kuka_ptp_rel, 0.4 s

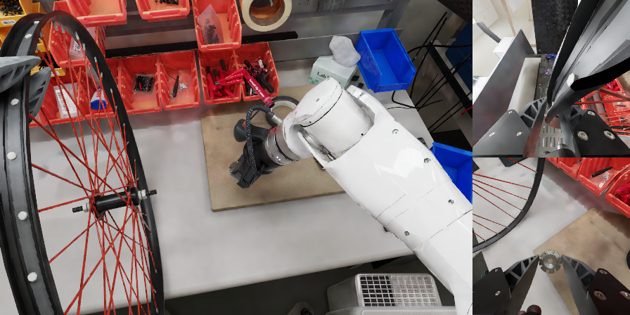R joints 30 -72 -38 -56 90 43 50, 589 -16 155, 20 48 -85, 87 -49 -7, 37. L joints -70 -11 26 -106 -29 -4 -34, 483 182 567, 80 -61 1, 1 0 -100, 13. Camera 270 6 771, 49 -2 -87, -4 -100 0

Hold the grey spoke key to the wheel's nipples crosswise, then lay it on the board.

R: PTP_REL {A1 -4.67, A2 -6.29, A3 -2.07, A4 4.80, A5 -0.02, A6 5.20, A7 -5.06}
R: GRIP(0.0)
L: GRIP(0.0)
